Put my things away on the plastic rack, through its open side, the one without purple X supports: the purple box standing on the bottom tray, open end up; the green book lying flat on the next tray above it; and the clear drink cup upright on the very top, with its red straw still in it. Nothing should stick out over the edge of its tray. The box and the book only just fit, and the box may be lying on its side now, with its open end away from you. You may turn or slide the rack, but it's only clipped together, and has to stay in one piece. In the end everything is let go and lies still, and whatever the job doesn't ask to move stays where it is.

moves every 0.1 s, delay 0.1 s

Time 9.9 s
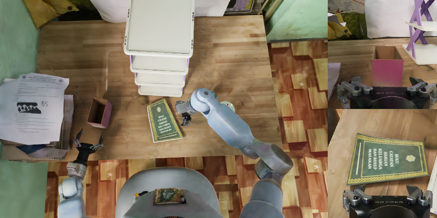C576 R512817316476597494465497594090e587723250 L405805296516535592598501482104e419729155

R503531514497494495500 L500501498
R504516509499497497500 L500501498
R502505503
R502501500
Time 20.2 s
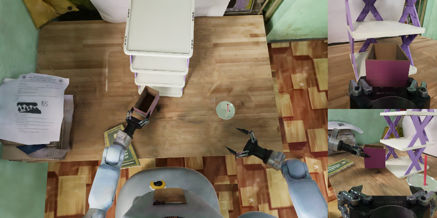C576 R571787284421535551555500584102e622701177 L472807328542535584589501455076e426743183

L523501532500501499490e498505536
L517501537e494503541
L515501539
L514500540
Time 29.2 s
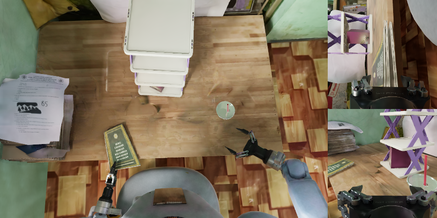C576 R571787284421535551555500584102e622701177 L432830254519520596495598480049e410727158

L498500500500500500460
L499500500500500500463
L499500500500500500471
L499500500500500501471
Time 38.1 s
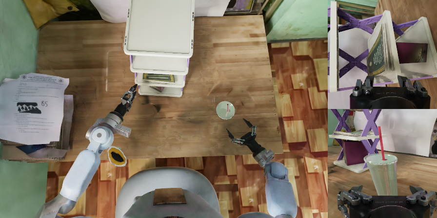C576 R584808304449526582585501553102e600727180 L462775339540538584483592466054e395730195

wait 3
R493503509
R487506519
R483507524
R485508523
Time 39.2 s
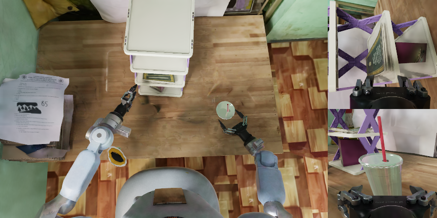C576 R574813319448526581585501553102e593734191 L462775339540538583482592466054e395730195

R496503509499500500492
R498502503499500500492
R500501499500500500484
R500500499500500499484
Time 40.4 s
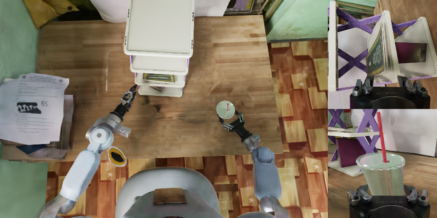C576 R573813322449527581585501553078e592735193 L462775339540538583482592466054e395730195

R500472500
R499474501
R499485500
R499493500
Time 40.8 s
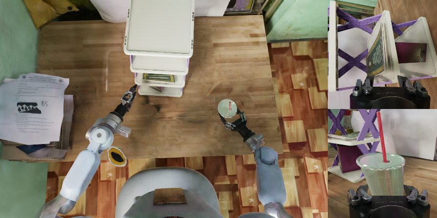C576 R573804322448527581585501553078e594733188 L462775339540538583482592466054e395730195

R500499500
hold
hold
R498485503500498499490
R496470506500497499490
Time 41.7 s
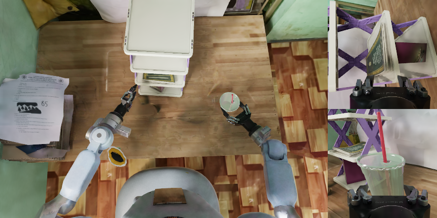C576 R571780327442528576580502560078e603726186 L462775339540538583482592466054e395730195

R487433512502493499490e515488505
R487432512502492499490
R488430514502493500490
R489431515501493500490
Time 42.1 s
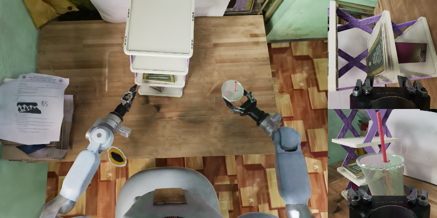C576 R567754332435527571574502567078e611720190 L462775339540538583482592466054e395730195

R488433513501492500490
R489432514502493499490
R490433514502493499490
R489432513502493499490
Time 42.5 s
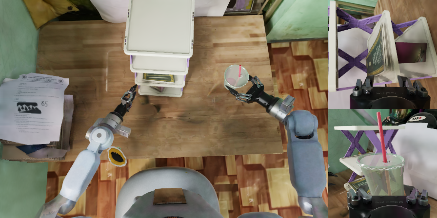C576 R563731337429527565568502574078e617715198 L462775339540538583482592466054e395730195

R490433513501493499490e511486535
R488434512501492500490e510483537
R490434514501493500490
R491438515501494499490
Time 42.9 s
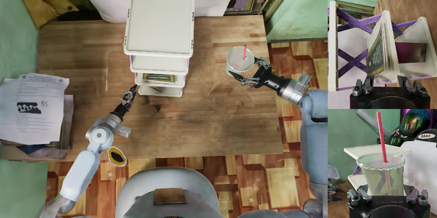C576 R558701343422527556558502581078e622707214 L462775339540538583482592466054e395730195

R486444517501495500490
R481450518501495500490e504475540
R473459519501496500490e500477539
R470467521500497499490
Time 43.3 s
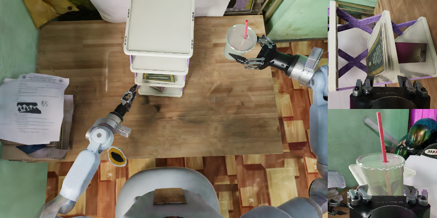C576 R551680350418526551553501585078e622700231 L462775339540538583482592466054e395730195

R460477522500497500490
R456482524
R448492525500498500490e481493538
R444497526e479492537
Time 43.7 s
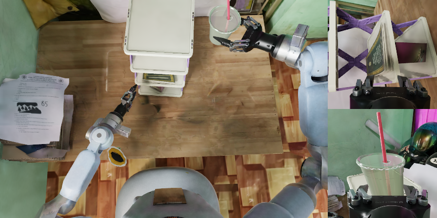C576 R533673360416526548550501587078e615698247 L462775339540538583482592466054e395730195

R442503527
R440504527
R441503527
R443503527e470491533
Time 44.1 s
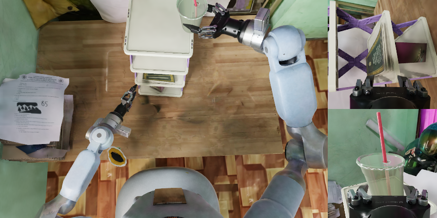C576 R508674372416526548549501587078e604697261 L462775339540538583482592466054e395730195

R457506520e481488522
R471510515
R487516509
R495521503
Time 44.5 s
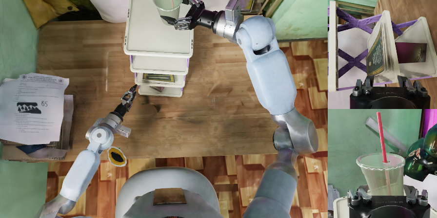C576 R496676378416526547549501587078e597695269 L462775339540538583482592466054e395730195

R501520502e509497495
R501516501e511492496
R502507501
R500502500
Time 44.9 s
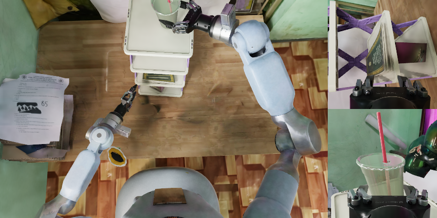C576 R495683378416526547549501587078e598694268 L462775339540538583482592466054e395730195

hold
hold
R500501500500500499526
R500501500500500500526
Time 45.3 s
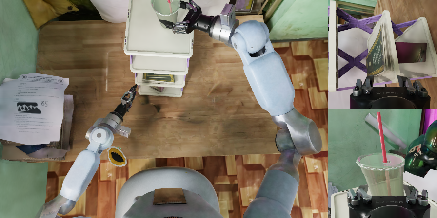C576 R495683378416527547549501587082e599694268 L462775339540538583482592466054e395730195

R501500500500500500520
R501501500500500500506
hold
hold
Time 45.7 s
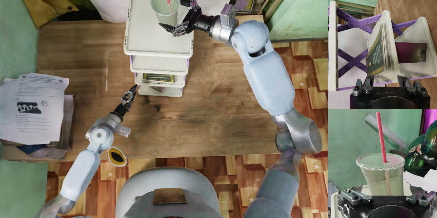C576 R495683378416527547549501587103e600694267 L462775339540538583482592466054e395730195

hold
R512500493
R523499487
R530498484
R529497481e529490478
R532498479e532487474
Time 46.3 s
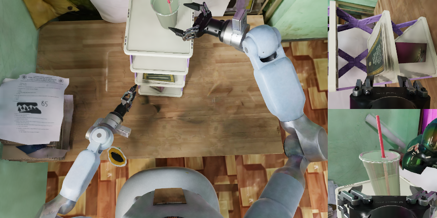C576 R506682372416526547549502587103e608693260 L462775339540538583482592466054e395730195

R535499479
R527499481
R521499486
R509499491
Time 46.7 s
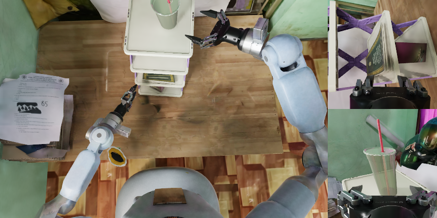C576 R518682366416527548550501587103e616689252 L462775339540538583482592466054e395730195

R502500497e505494496
R497499498e503495499
hold
hold
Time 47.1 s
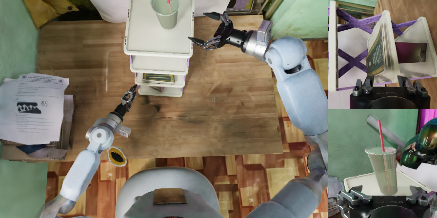C576 R519681365416527547549501587103e619688250 L462775339540538583482592466054e395730195

hold
hold
hold
hold
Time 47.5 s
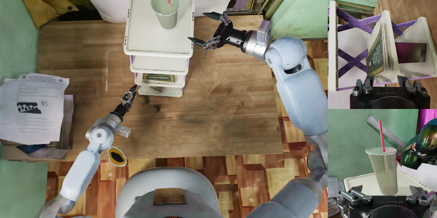C576 R519681364416527547549501587103e619688250 L462775339540538583482592466054e395730195

hold
hold
hold
hold
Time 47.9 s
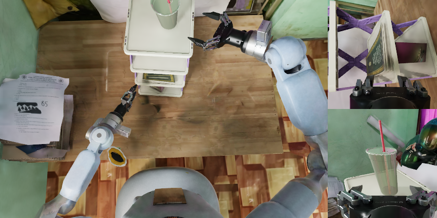C576 R519681364416527547549501587103e619688250 L462775339540538583482592466054e395730195

hold
hold
hold
hold
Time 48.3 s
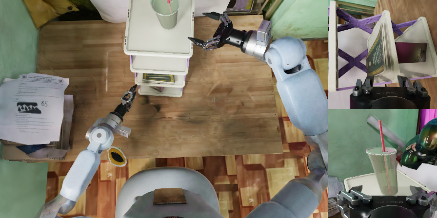C576 R519681364416527547549501587103e619688250 L462775339540538583482592466054e395730195

done
